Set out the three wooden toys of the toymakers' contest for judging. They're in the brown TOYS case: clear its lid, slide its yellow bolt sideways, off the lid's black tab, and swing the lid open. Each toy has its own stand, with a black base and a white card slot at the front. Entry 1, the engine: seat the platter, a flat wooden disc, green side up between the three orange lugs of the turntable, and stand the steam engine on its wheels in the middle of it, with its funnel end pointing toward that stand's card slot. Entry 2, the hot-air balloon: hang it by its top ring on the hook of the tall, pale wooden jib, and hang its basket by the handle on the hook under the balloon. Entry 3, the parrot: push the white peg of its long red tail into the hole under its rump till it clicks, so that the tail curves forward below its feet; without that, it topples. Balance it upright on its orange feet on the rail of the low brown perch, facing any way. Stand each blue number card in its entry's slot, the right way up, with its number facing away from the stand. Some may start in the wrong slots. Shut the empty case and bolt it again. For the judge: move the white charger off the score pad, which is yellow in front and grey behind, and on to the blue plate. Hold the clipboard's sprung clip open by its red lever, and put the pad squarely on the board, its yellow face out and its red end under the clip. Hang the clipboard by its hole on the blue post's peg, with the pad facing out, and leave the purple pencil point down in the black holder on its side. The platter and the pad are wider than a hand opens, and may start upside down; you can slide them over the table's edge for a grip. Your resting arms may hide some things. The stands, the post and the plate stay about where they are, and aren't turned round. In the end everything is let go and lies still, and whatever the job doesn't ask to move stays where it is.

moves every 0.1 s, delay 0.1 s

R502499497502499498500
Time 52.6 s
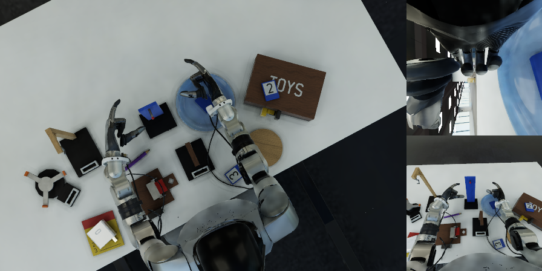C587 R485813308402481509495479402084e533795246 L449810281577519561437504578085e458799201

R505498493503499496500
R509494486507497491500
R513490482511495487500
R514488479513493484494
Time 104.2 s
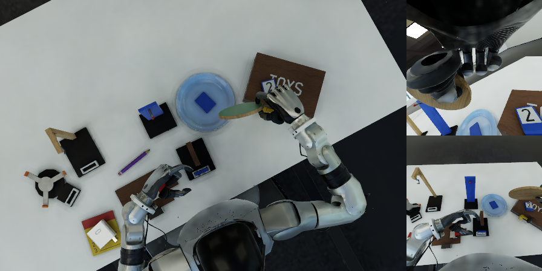C587 R531778286422563503523534409007e587771227 L489790238598517494508487599043e453793171

R474471502523490498496 L495494503485497482495
R475472500523490499496 L494494504485497482500
R475472499523490499496 L494495505485498482500
R475473497523490500496 L494495506485498481500
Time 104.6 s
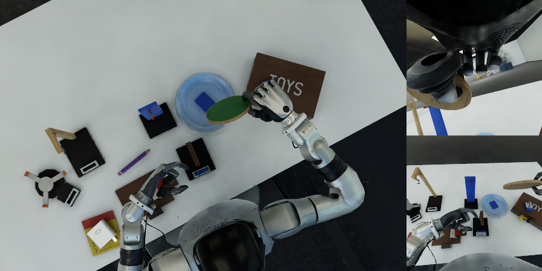C587 R522769287423563510535555424007e585770233 L487789240600496497503503600038e453793171

R475474496523490499496 L493495507485499481500
R476476495522489499496 L492496507485499481500
R476477494522489499496 L492496507485500481500
R477479493522489499496 L491496507485501481500
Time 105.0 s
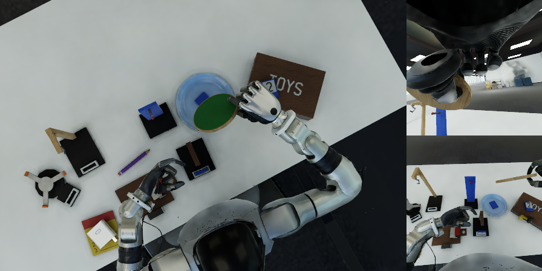C587 R513761285422560515544571445007e583768239 L484787242597474501504520598038e452793173

R478481492522490499496 L491496508485501481500
R478483491522490499496 L491496509485502481500
R478484491522490499496 L491497509485502480500
R479485490521489499496 L490497510486504480500
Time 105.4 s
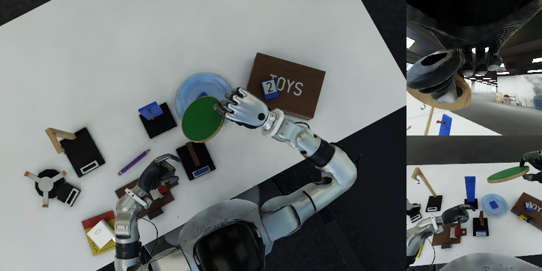C587 R505755281420558518552581471007e580768245 L481786245589454506511535593038e451793176

R479487489521489499496 L490497510487504480500
R480489488521488498496 L490497511488505480500
R480490488521488498496 L490497511488506479500
R481492488521489498496 L489497512488507479500
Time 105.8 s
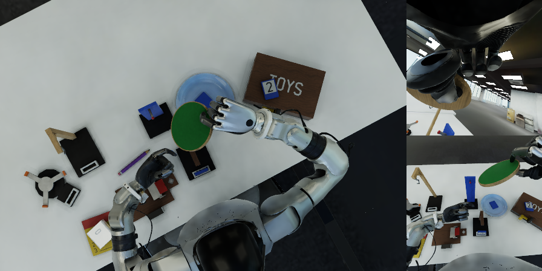C587 R497751276419555520556583502007e574768251 L477785250575434511526545585038e450794182

R481494488520489498496 L489498513489508478500
R482496488521488497496 L489499514490508479500
R482497488521488497496 L488500515491508480500
R483500489521488496496 L490500512493507485500
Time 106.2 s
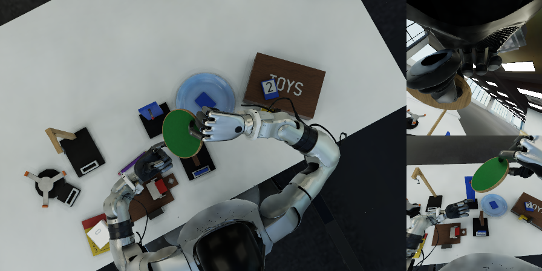C587 R492750272418554521558578525007e570767256 L474784255560421513542546578038e449794188

R483502489520488496496 L492500509495505488500
R484504491520488495496 L496500504498503493500
R485506493519489496496 L498498502499502496500
R489504496514493497496 L499497500
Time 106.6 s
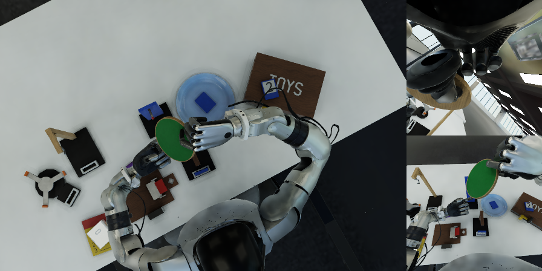C587 R486753268418554521556566550007e564766259 L472785258551415516552545573038e448794193

R491503498512494498496 L499497500
R492500498510495498496 L499497500
R492500498510495499496 L499497500
R493500498509495499496 L500497500
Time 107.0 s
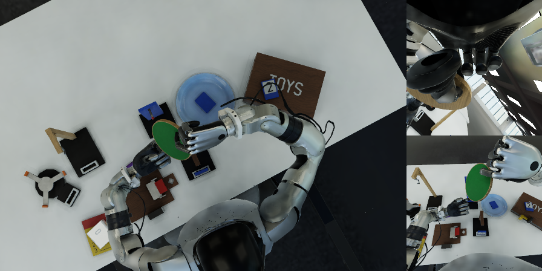C587 R483756267420556522556555562007e561765261 L472785258550415515553544572038e448794194

R494498498508496500496
R494497499508496500496
R493498499508496500496
R494496499507496500496
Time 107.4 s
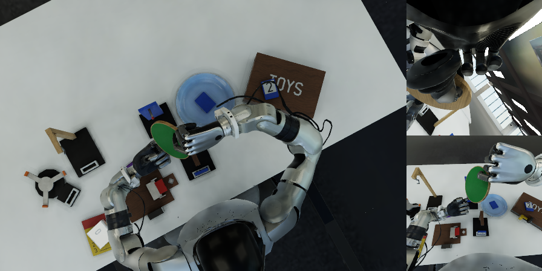C587 R482758266420556523555550567007e560765262 L472784258550415515553544573038e448793194

R496494499504498501496
R497492499503499502496
R497492499502499503496
R497492499502499503496
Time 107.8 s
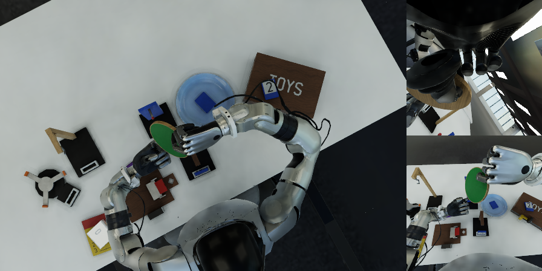C587 R482759267421557523554547569007e559765263 L472784258550415515553544572038e448793194

R498492499502499503496
R498492499502499502496
R499494500
R499496500
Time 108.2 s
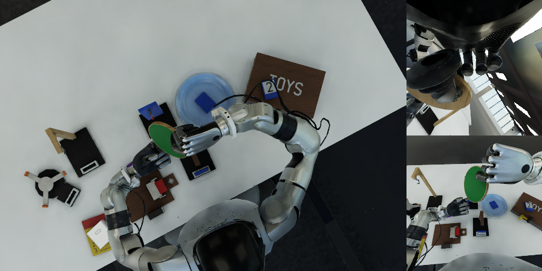C587 R481758266420555523553547570007e558765263 L472784258550415515553544572038e448793194

hold
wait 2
L501497500
L503494501
L506489501501499500500
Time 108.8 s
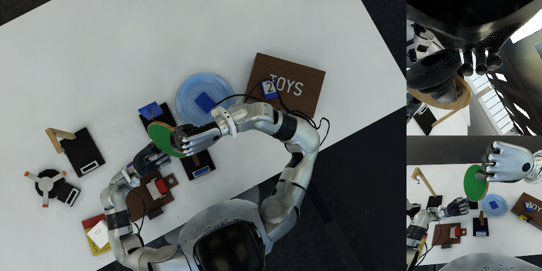C587 R481757266419554523552547571007e558764263 L472784258550415515553544572038e448793194

L508485502
L508484501501499499493
L508486501500500498493
L505490501500500498492
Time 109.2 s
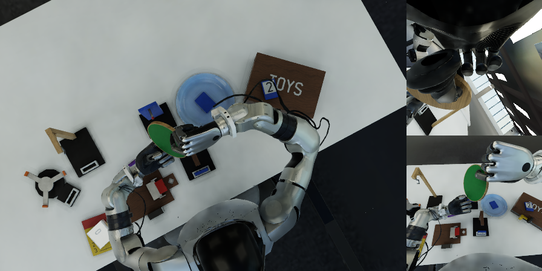C587 R481757266419554523553547571007e558764263 L475779258551415515552544573033e449794194

L504493501500500499495
L502496501500500499495
L501497500
hold
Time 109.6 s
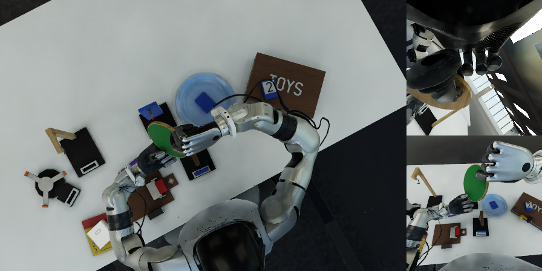C587 R481757266419554523553547571007e558764263 L476777259551415515553544573024e449794194

hold
hold
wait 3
L500500500500500500479
L500501500500500500479
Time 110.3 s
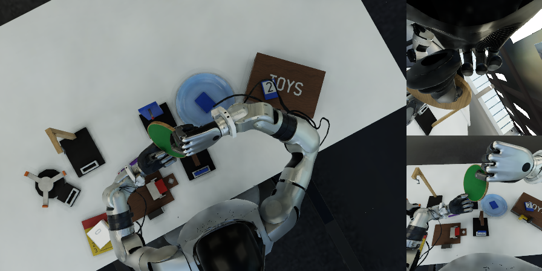C587 R481757266420555524553547571007e558764263 L476777259550415515553543573016e449794194

hold
hold
hold
hold
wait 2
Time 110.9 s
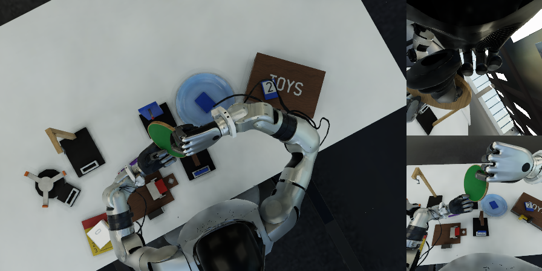C587 R481757266420555524553547571007e558764263 L476777259550414514553543573008e449794194

hold
R500500500500500500514
R500500500500500500511
R500500500500500500507
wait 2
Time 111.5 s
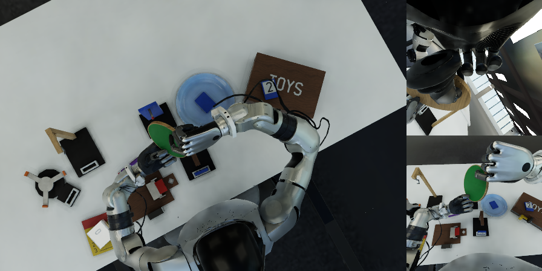C587 R481757266419554523553547571012e558764263 L476777259550414514553543573008e449794194

hold
R500500500500500500511
R500500500500500500511
R500500500500500500507
L500498499
L500498500
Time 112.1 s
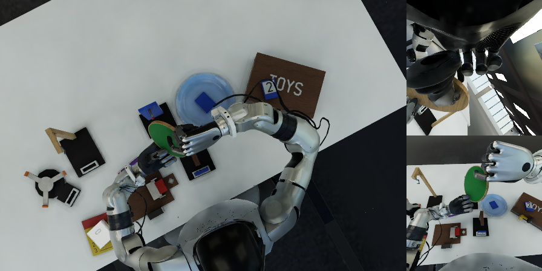C587 R481757266419554524552547571020e558764263 L476778259550415515553544573007e449794194

L500498500
L500498500
L500498500
R503498498 L500498500
R506494497 L500498500
R512489494499501500506 L494497494500498500496
R517486491499501500506 L489496488499497500496
R517493493496504500508 L479495480497494500496
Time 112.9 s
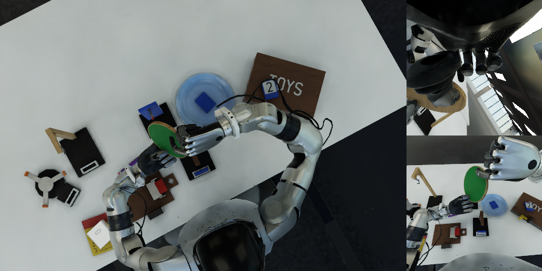C587 R484753265419554524553548570024e561763262 L475777257550415517552544573007e448793191

R514503498494506500506 L474494474495493501496
R510507501494507500500 L474493475495493501496
R508512506493509500507 L473492475496493501496e499493473
R507518509492511500507 L471493474495492500496e501493473
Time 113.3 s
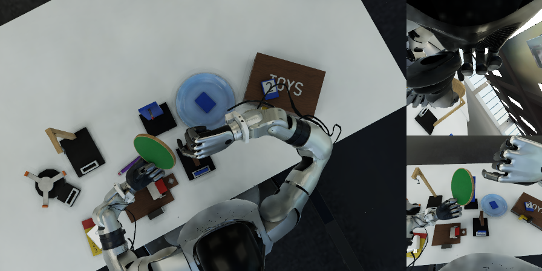C587 R488755265421556526558552563028e566764259 L467777250549416525546549574007e447791182

R507522511491512500505 L468495472494491501496
R506521511492512500506 L467496472493490502496
R506522512492512499506 L466496473493489501496
R506522512492512499500 L466496474494489501496
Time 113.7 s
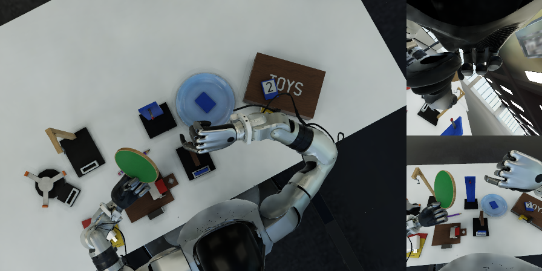C587 R490762268425559529565559547034e569768256 L456776240546420538537556574007e447787172

R506523512491512498507 L464497475493489501496
R506523512491512498506 L463499475492488501496e502486483
R506522511491511498500 L463500476492488501496e502487486
R506524511491511497507 L463502477491487501496
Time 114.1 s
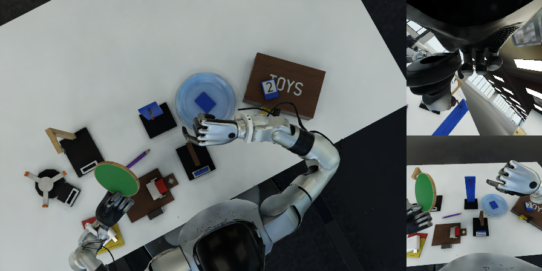C587 R492770273430564532572563530039e572772252 L445776232540423550528563573007e447781165

R506525511490511497507 L461505477489486502496
R505524510490510496500 L465505480491487502496
R506526511489511496506 L464506481490486502496
R507528512488512495506 L462508481489485502496
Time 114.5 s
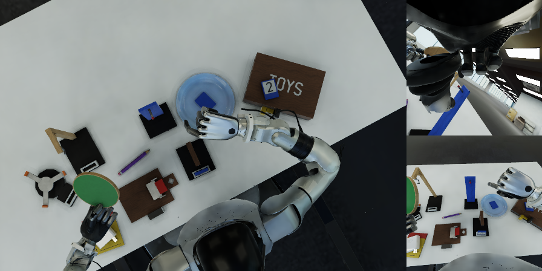C587 R494777277436570533576564513045e572775250 L434778224533430563517570569007e447777161

R506524510489510496500 L467507483490487502496
R506525510489510495506 L467509485490487501496
R507528511487511494506 L464512485489485501496
R506524508489509495500 L471510488490488501496
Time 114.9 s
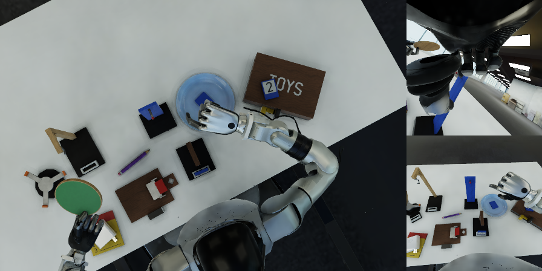C587 R496785281444577531579561495050e572778249 L423781220523438575507578563007e446773160

R506525509488510495506 L470512489489486502496
R507529511486511494506 L466515491487485502496
R508534513482513492507 L461519493486481502496
R510535514482513491506 L461521495485481502496
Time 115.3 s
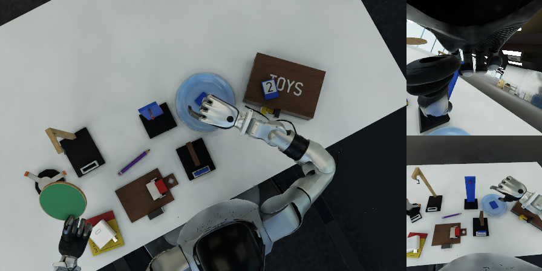C587 R498793285452584525581554475055e571780248 L413785217512448585497585553007e445772161

R509534513482512491505 L464525498485480501496
R509534514482512491500 L465527500485481501496
R508534513482512491500 L467528505486481501496
R509534513482511491500 L469531508485481501496e500523518
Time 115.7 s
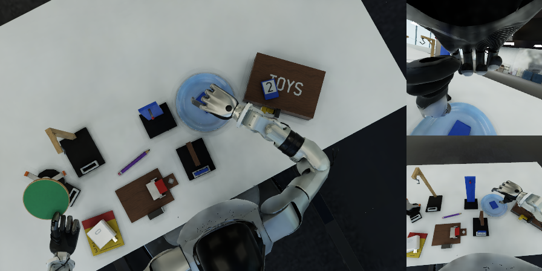C587 R501805292464593511579536451059e567782250 L400795219491464593485593535007e443775166

R507523507488507493500 L480522504489486500496e502521515
R507523507487506493500 L483522505489488500496
R506523507487506493500 L483523506487488501496
R505521507488506494500 L486521509490490501496
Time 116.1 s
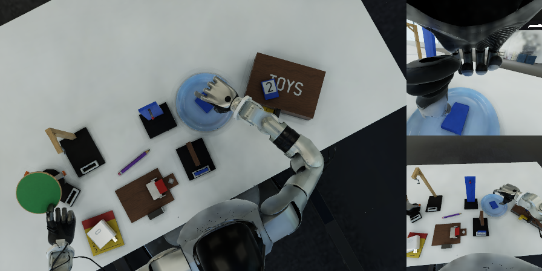C587 R503812295471596501576523440059e564783252 L395802223478473594482596523007e443781171

R506521505489505493500 L490521505489492499496
R505519505489505493500 L492519503489495497496e498507517
R505519505490504494500 L494519503489496496496e498507518
R504514502493502495500 L496515498491497497496
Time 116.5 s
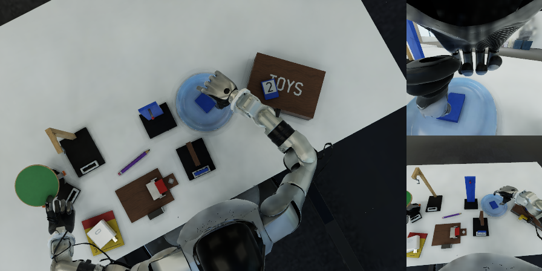C587 R504818298477597490572510431059e560784254 L392809227470483594483598513007e443785176

R503510500495501496500 L496513494491498496496
R501507500496500497500 L497512495492499495496
R501506500497500498500 L498512496492500495496
R501506499497500498500 L499511495492500495496
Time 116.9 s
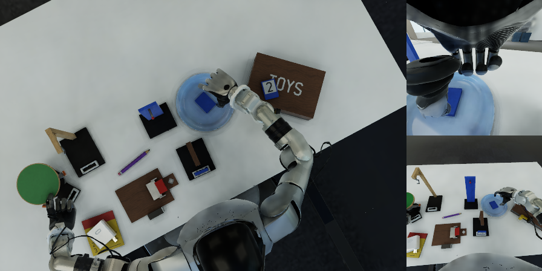C587 R505821299480597484570503429059e558783255 L392813227468491594488599505007e442785180

R501505499 L499509495493500496496
R500503498 L498508495493500496496
R500502498 L498509495493500496496
R499501498 L498507495494500497496
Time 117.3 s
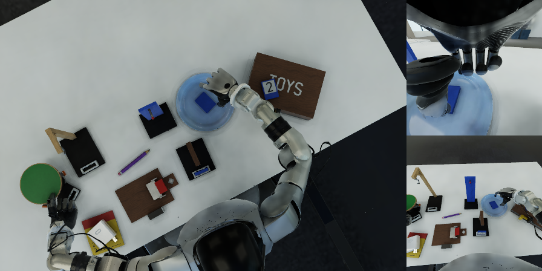C587 R506822300481596482569501428059e557783256 L392816227468498595494600500007e441784182

R499501498 L499505495495500499496
R498501498 L498501495497500501496
R498501498 L497499496
L498499496
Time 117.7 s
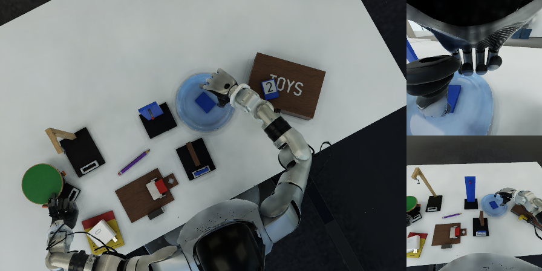C587 R506823300481596482570500428059e557783256 L392818227468502595496600497007e440783182

L498499496
L498499497
L499499498
hold
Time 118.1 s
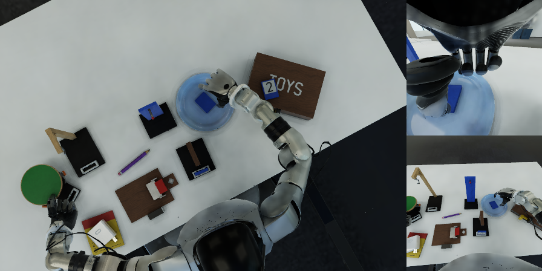C587 R505823299481596482570500429059e557783256 L391818227468503595495600496007e440783182

hold
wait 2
L499499501
L499499502499500500496
L499502502
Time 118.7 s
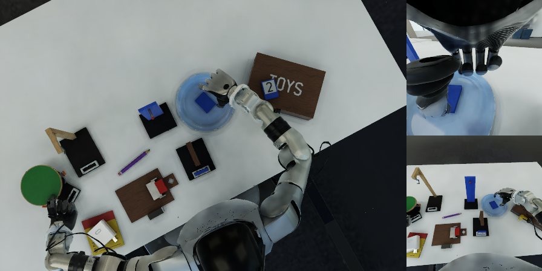C587 R505823299481597482570500429059e557783256 L391817226468503595495600495007e440782182

L499505502497500499496
L499509501496500497496
L499511500495500496496
L500512499495500496496
